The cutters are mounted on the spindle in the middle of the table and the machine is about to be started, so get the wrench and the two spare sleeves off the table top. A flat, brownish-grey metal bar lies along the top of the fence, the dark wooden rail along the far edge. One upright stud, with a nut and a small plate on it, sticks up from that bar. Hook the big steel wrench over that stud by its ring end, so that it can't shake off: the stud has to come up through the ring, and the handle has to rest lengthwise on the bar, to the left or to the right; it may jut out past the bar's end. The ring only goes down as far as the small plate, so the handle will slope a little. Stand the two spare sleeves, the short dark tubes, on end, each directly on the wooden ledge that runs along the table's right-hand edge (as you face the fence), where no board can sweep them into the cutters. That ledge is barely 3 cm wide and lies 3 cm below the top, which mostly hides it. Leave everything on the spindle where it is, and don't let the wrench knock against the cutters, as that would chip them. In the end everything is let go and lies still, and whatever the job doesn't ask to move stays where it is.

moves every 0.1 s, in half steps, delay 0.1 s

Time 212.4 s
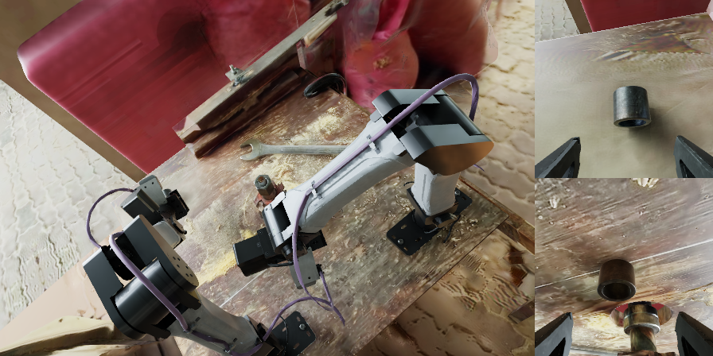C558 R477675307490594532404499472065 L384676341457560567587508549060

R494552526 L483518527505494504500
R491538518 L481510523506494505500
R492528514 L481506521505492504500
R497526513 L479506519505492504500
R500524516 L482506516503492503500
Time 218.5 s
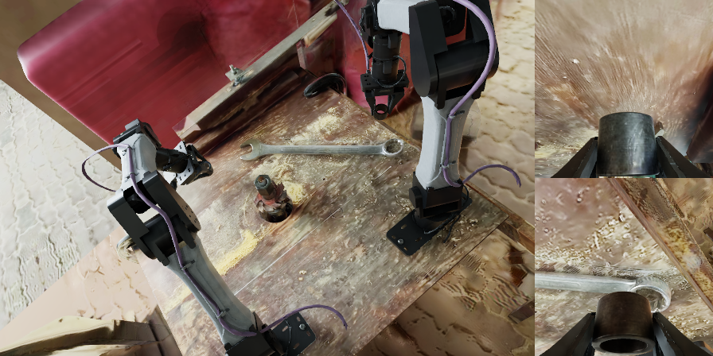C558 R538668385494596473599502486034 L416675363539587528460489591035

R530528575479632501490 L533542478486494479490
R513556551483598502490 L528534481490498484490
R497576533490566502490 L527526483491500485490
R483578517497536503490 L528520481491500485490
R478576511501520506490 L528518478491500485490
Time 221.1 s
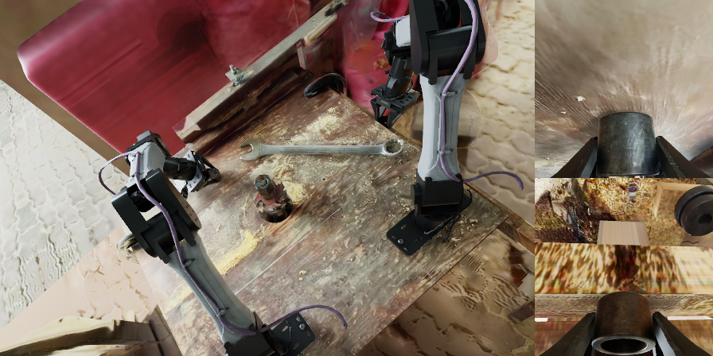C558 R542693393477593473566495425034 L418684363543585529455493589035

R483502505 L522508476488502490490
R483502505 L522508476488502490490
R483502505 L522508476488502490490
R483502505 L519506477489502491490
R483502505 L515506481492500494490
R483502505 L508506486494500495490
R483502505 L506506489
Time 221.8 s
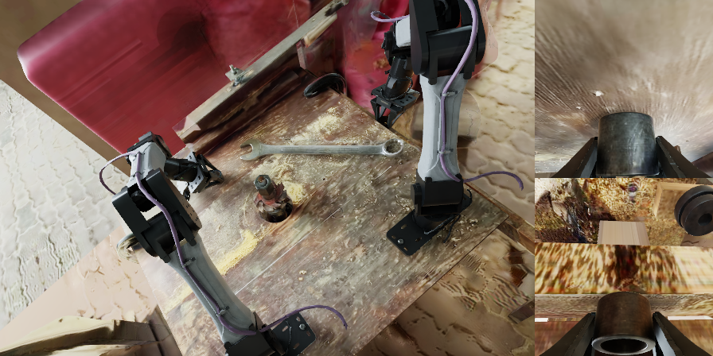C558 R542693393477593473566495425034 L420684361547585526455497589035

R483502505 L506506489
R483502505 L503506490
R485502503 L503506490
R485502503 L503506490
R485502503 L503506490
R485502503 L503506490
R485502503 L503506490
R485502503502502504518 L503506490496500499522
R485502503502502504518 L502506491497500500522
R485502503502502504517 L502504491497500500520
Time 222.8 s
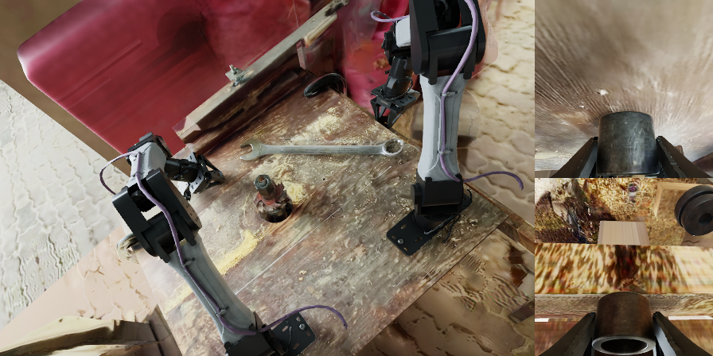C558 R541694394476594474566496425050 L421685360548584525455499589053

R489496501
R493496499 L495496503
R495496496 L493496505
R498472499 L483476499
R501448498 L472454493
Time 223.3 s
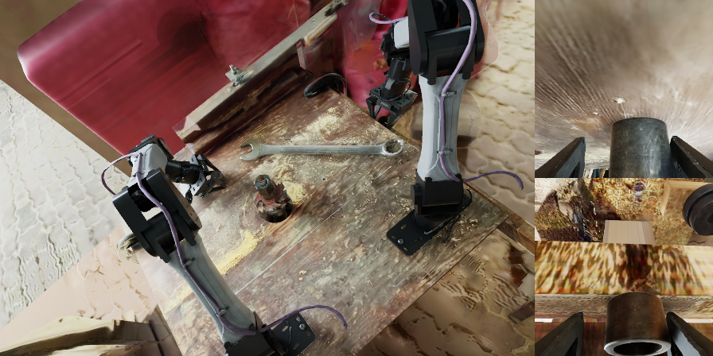C558 R540694394475594475565497424051 L422685359549584523455501589054

R502402501500496500500 L446420477501502508500
R501360506502494501500 L426392464503504512500
R458344492512466507500 L405390421496512527500
R415350468518438512500 L399402380487522541500
R367390439523410516500 L404410351480530553500
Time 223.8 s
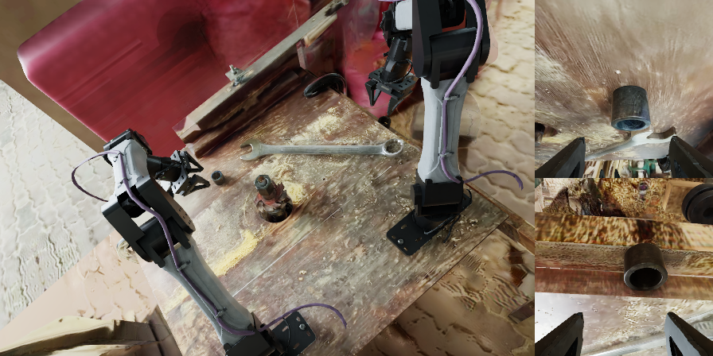C558 R538679397475594478570501429051 L412674354545587521458500591054

R345424432525396520500 L405402347483538563500
R342446435531390522500 L412404357486538563500
R347458439532390523500 L412416373487536561500
R346460449536388526500 L424436400490530551500
R345456457539388528500 L433450421492524545500
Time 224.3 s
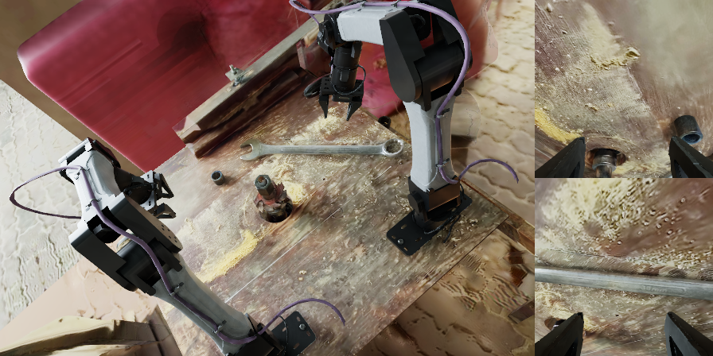C558 R506668383481595477598517490051 L399662328522598504475502597054

R338450465542388531500 L446456446497518536500
R335450470543388532500 L452458464501514531500
R335458470542388531500 L458458479506510528500
R337470467540386527500 L461458484506506525500
R339476468541386525500 L468460489508504522500
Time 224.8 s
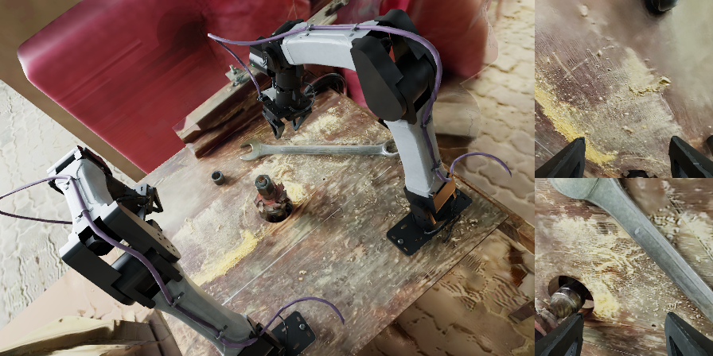C558 R472661373477596483574528561051 L394660319511599496485506599054

R337476469544384525500 L469460493509502520500
R343484469544384525500 L471462497509500520500
R350494469542384524500 L471462497509500518500
R379520475538396520507 L471462497509500518500
R403542484533406516507 L474462497509500518500
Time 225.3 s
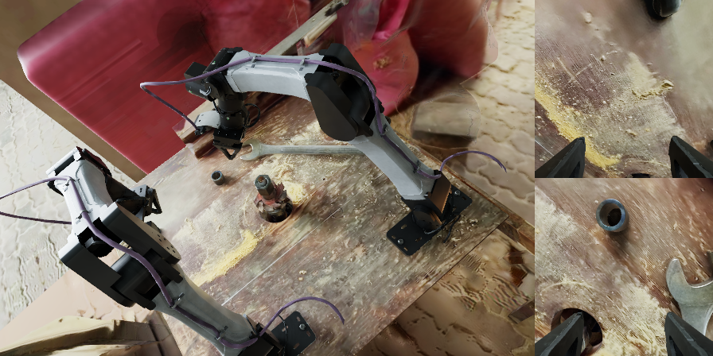C558 R437660364471595487509516598053 L393660318510599495486506599054

R438552494526428513506 L474462497509500518500
R452546505523444513500 L474462497509498518500
R467528509518460512500 L474462497509498518500
R471516507514470511500 L474462497509498518500
R477512507511478509500 L474462497509498518500
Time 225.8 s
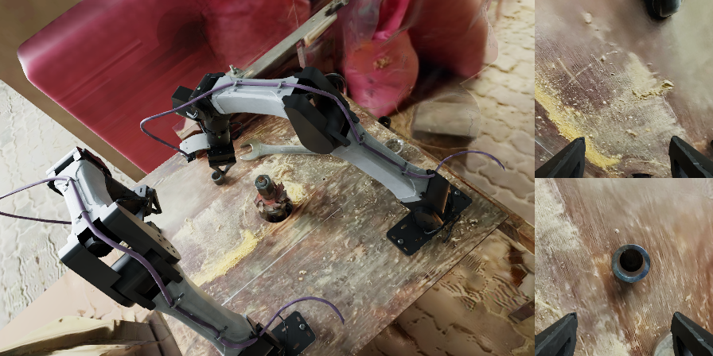C558 R427670361471595486471505596059 L393660318510599495486506599054

R479510504509482508500 L474462497509498518500
R482502503507488508500 L478466498509500515500
R485496503505492507500 L484478500505500509500
R488494503505494507500 L490492502
R492496501505494504500 L495502503
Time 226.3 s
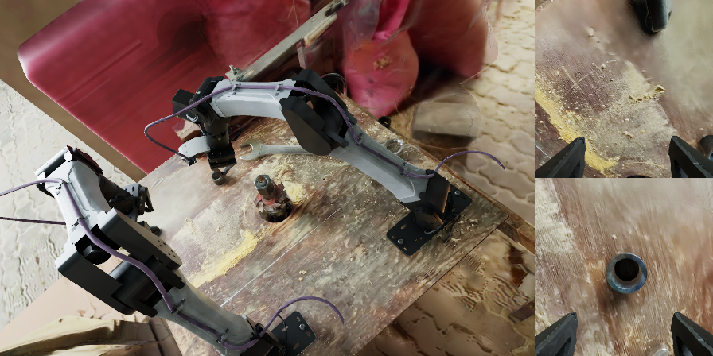C558 R425672362470594487465502594059 L391655317503600499485502599054

R492496501505494504500 L495502503
R494496501503494503500 L495502503
R494496501503496503500 L495502503
R494496501 L495502503
R494496501 L495502503
R494496501 L495502503
R494496501 L495502503
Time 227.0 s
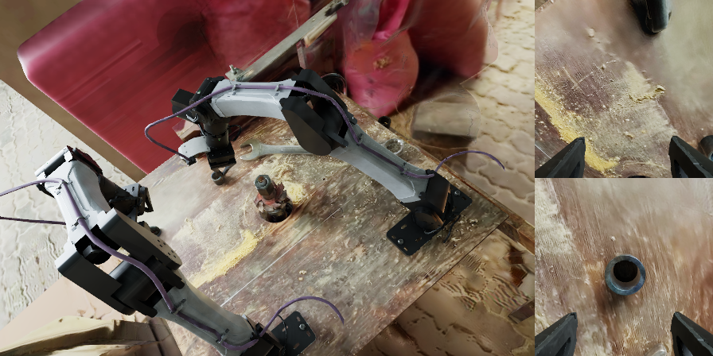C558 R425672362469594487465501593059 L391655317503600499485502599054

R494496501 L495502503
R494496501 L496502505
R494496501 L497504503
R494496501 L499506502
R494496501 L500508500
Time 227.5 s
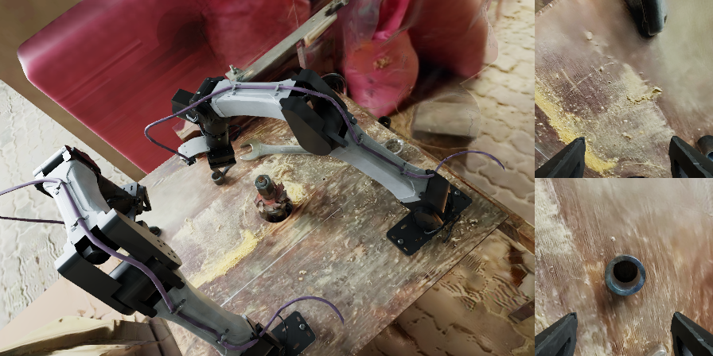C558 R425672362469594487464501593059 L390654318502600500486501599054

R494496501 L502508501
R494496501 L502508501
R494496501 L502508501
R494496501 L500508500
R496496502 L500508500
R497496503 L502508501
R497496503 L502508501
R497496503 L502508501
R497496503 L500508500
R490518500 L502508501
R483536496 L502508501
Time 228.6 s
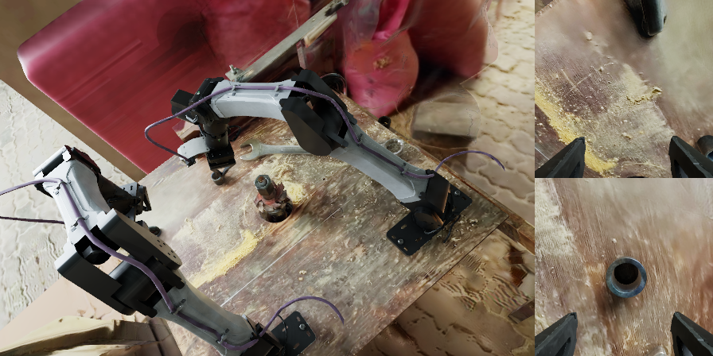C558 R424672362469594487463501593059 L390654318502600500486500599054

R483538496 L502508501
R485548493 L502508501
R488546496 L502508501
R488540498 L502508501
R488536498 L500506500
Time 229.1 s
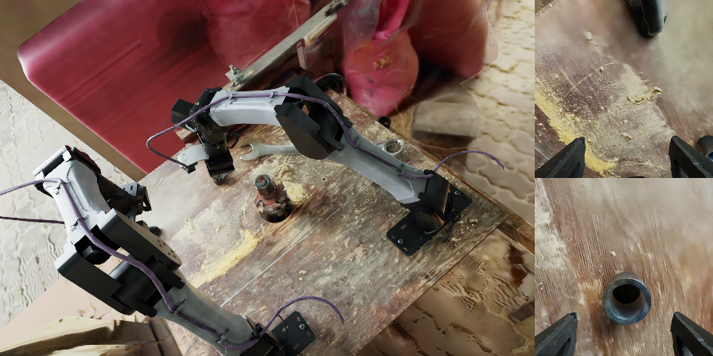C558 R421678360468594487462500592059 L390655318502600500486501599054

R493526499
R494524498
R496524499
R496526499
R496528499
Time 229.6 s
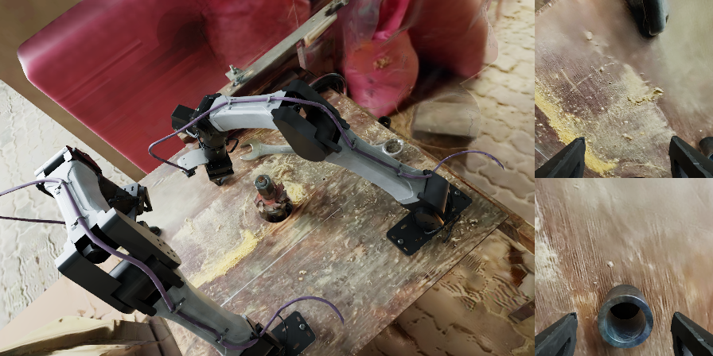C558 R419681360467594488461499592059 L390655318503600499486501599054

R498526499
R498524499
R497516500
R500514500
R502512501
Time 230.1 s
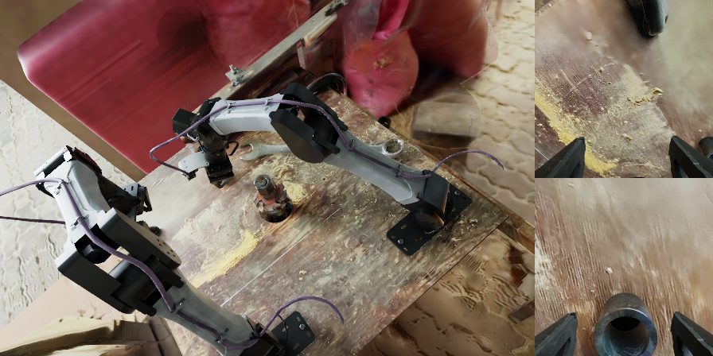C558 R419684359468594487461499592059 L390655318502600499486501599054

R502510501
R502510501
R502510501
R502510501
R502510501
R502510501
R502508501
R502508501
R502508501
R500506500
R500506500
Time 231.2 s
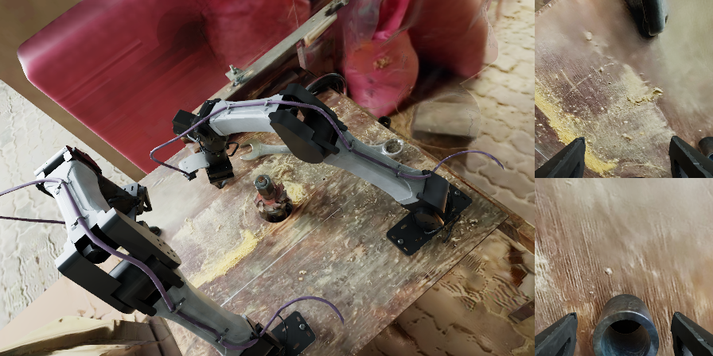C558 R419685359468594487462499592059 L390655318502600499486501599054

R500506500
R500506500
R500506500
R502504501
R502504501
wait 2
R500502500500500500460
R500502500500500500460
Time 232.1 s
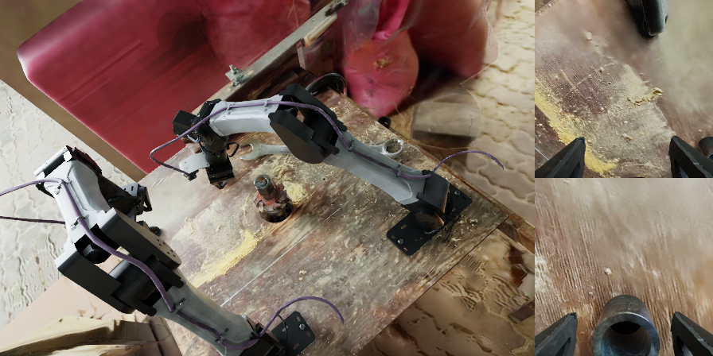C558 R419685359468594488463500593050 L390655318502600499486501599054

R502502501500500500460
R501502498500500500466
R503502500500500500466
R503502500500500500466
R506478499
R510454498
R520410498
R530364498
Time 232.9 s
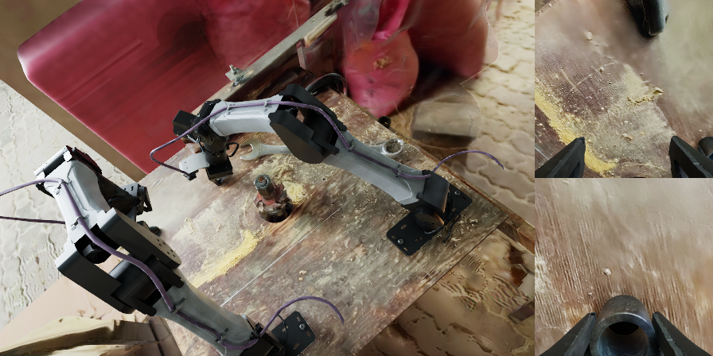C558 R419685359469594487463500593034 L390655318503600499486501599054

R560330518502500501490
R586308536505498504490
R626336557505498507490
R657378580505498507490
R673434585502496504490
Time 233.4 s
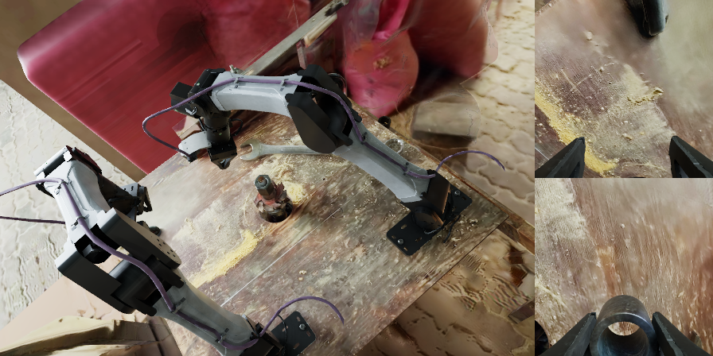C558 R433665363472595488463502593034 L390655318503600499486501599054

R660466585502492507490
R645480578503488512490
R639478573503486515490
R636472573505484519490
R636470576505484519490
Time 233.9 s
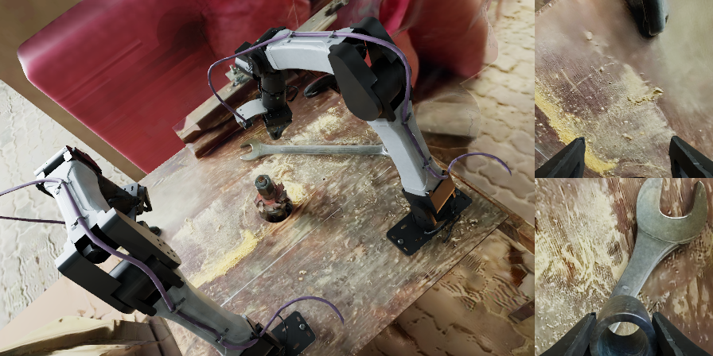C558 R471666382477596485467506594034 L390655318503600499486501599054

R639474573505484519490
R641480570505484517490
R645482562502482514490
R646482558503482512490
R645488555500482510490
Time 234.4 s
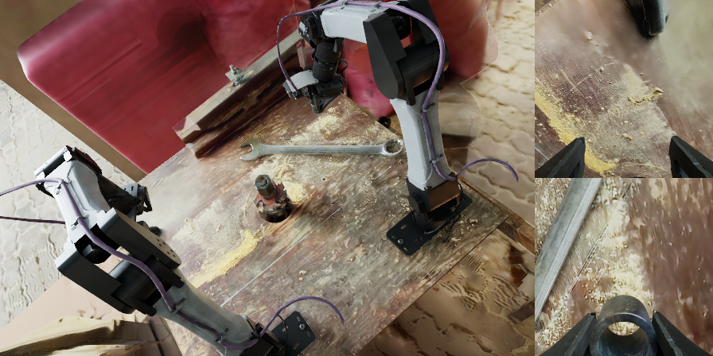C558 R502668401472595487467503594034 L390655318503600499486501599054

R643496558497482510490
R628518554495482509490
R616534541495484509490
R571558514494484508490
R535572498497486507490
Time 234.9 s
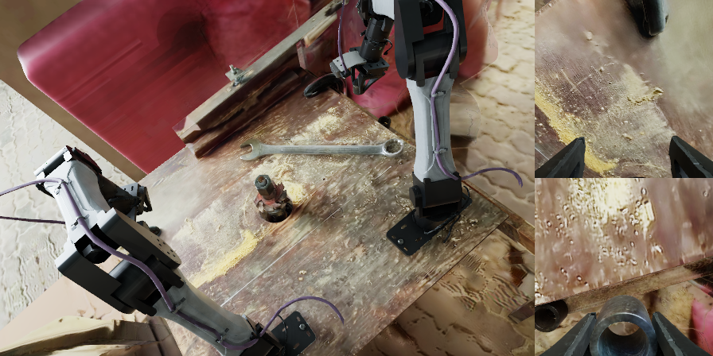C558 R530676414470594485465504594034 L390655318503600499486501599054

R506570492499488507490
R495566491501490506490
R493546497502494504490
R491530498503494505490
R485512493502496504490
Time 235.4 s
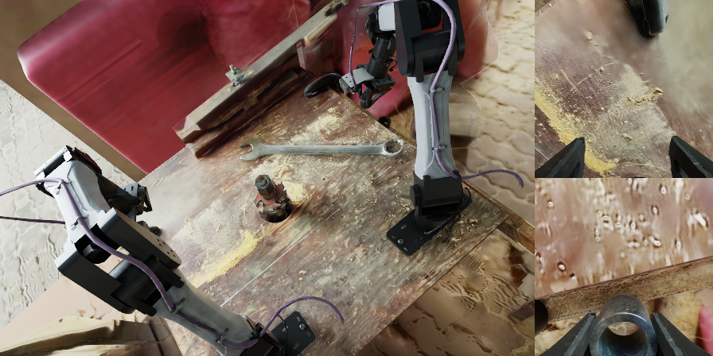C558 R531689413470594483462504592034 L390655318503600499486501599054

R480502484501496506490
R476498478499496504490
R478494477
R483490486
R488494490
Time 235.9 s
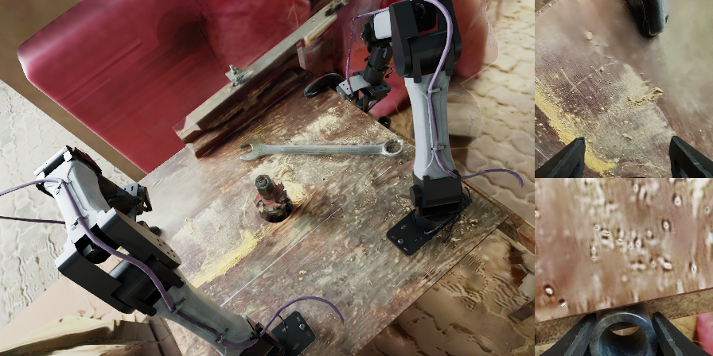C558 R529693412471594484460503591034 L390655318503600499486501599054

R490498490
R490504490
R490504490
R490504490
R490504490
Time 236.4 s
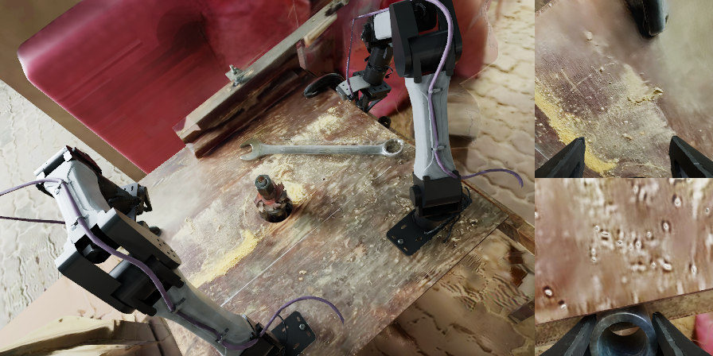C558 R528693412471594485460502591034 L390655318503600499486501599054

R490504490
R490504490
R490504490
R490504490
R490504490
R490504490496500505518
R490504490496500505518
R490504490496500505517
R492500488495500503500
R494498485493500505500
R494496485493500505500
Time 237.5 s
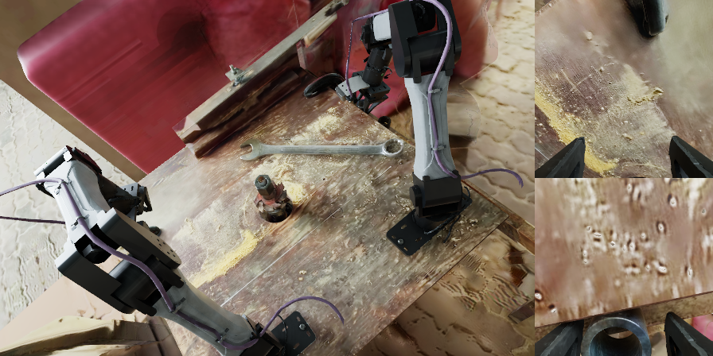C558 R528694412471594486459501591051 L390655318503600499486501599054

R496474486493500505500
R497450488493500505500
R497406488495502503500
R497364488495502503500
R463352460497516497500
R427356428499530494500
R390402391496542489500
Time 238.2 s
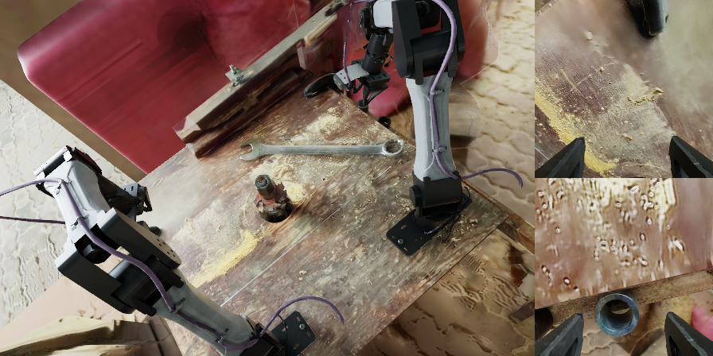C558 R526680412471595487463501593051 L390655318503600499486501599054

R374448376493550484500
R381484389495558481505
R389494408501564480505
R403488432507564482500
R413482448511560486500
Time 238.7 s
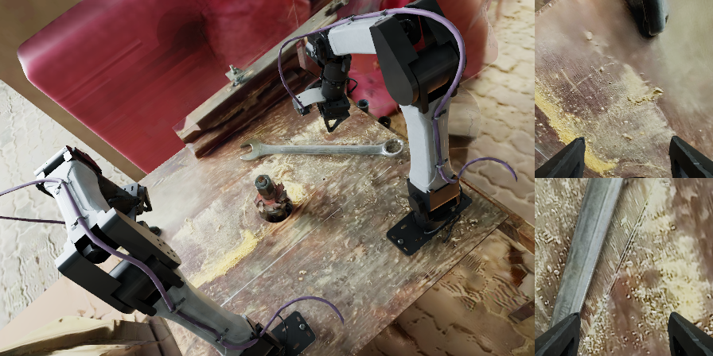C558 R499675385480597486483510598055 L390655318503600499486501599054

R435480466512552489500
R453480475511544493500
R473480489509536495500
R484478495510528498500
R490478500508520499500
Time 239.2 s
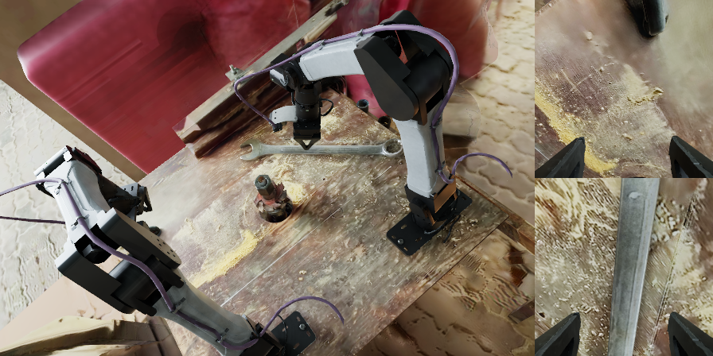C558 R486675376486599493509508599055 L390655318503600499486501599054

R494476501507514501500
R497476503506508502500
R501476506507504503500
R501476506507502503500
R501476506507502503500
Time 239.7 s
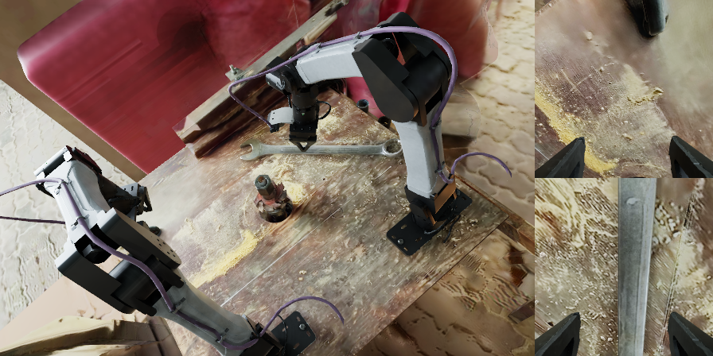C558 R485675375487599494514508599055 L390655318503600499486501599054

R501476506507500503500
R501476506507500503500
R501476506507500503500
R501476506507500503500
R501476506507500503500
R501476506507500503500
R499478504506500502500
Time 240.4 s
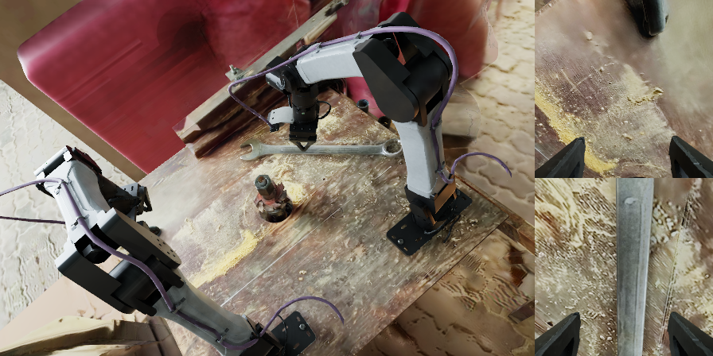C558 R485675376487599495515507599055 L390655318503600499486501599054

R500486503
R500494500
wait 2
R501512498
R501528498
R501542498
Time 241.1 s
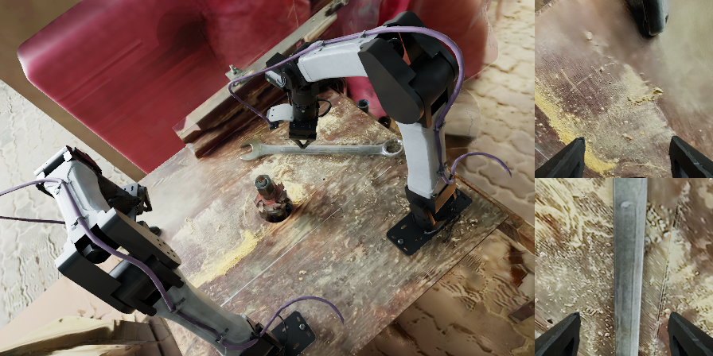C558 R485673376486599498514504599055 L390655318503600499486501599054

R500550500
R497550503
R495552503
R496550502
R497548500
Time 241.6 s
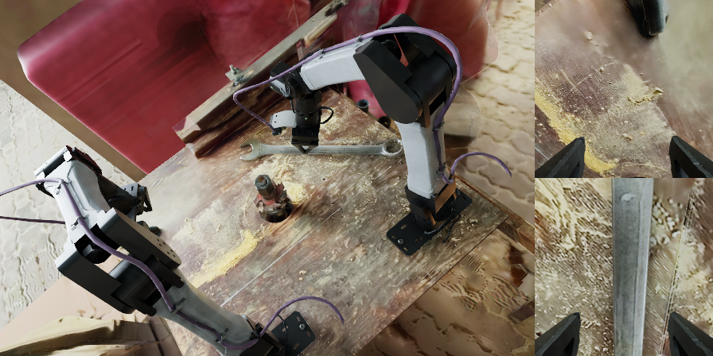C558 R486679376485599498514504599055 L390655318503600499486501599054

R499544502
R499540502
R499540502
R500540500
R501540498
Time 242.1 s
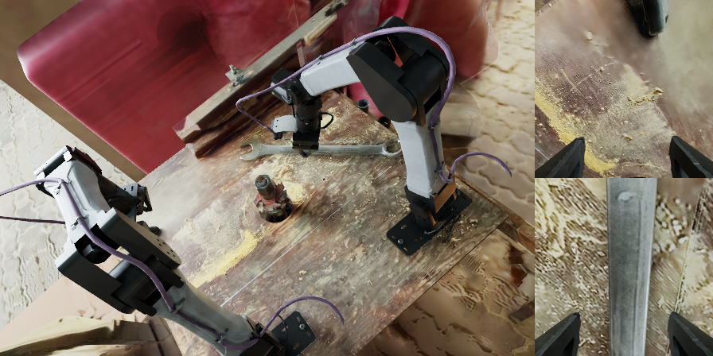C558 R485684376484599499514503599055 L390655318503600499486501599054

R501540498
R501538498
R501540498
R503534497497500497460
R503528497497500497460
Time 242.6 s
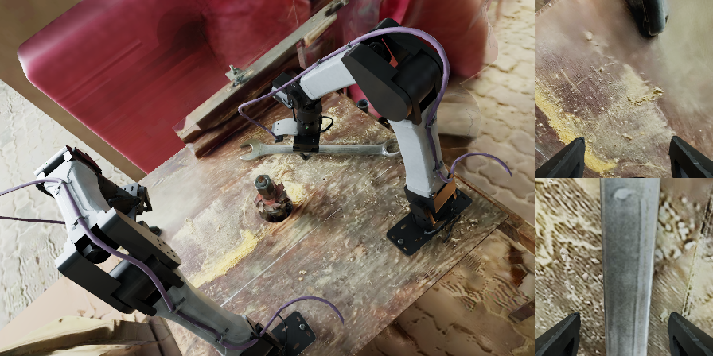C558 R485688376484599499514503599038 L390655318503600499486501599054

R503522497497500497462
R502522494494500498473
R505522494494500498473
R502522494494500498473
R497504497497500500490
R490484502499498504490
R484476507501498508490
R477468512504498511490
R473440517506498515490
R468414521508498519490
R471386520509498518490
